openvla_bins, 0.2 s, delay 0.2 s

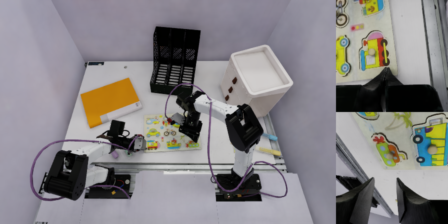R 137 131 958, -10 73 68, 30 -63 72, 34. L -117 186 974, 86 23 46, -4 92 -38, 0. Camera 957, -2 -50 -86

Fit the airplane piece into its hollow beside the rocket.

152 131 128 132 124 140 110 128 128 128 128 128 128 0
